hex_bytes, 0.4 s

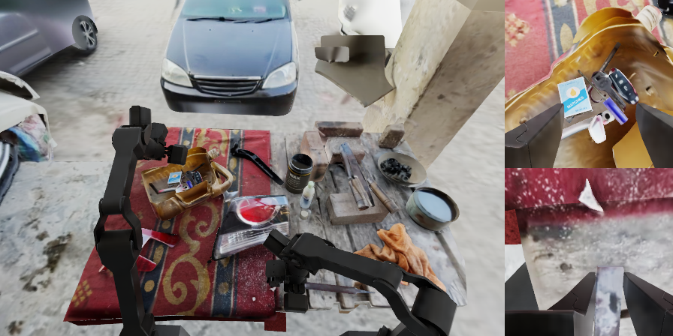R 143 819 250, 0 100 -1, 8 1 100, 15. L -275 641 610, 12 82 56, 98 -2 -18, 48. Camera 851, 2 75 66, 100 -3 0

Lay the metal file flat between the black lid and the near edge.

80580081C800800800FFF800800800800800800736
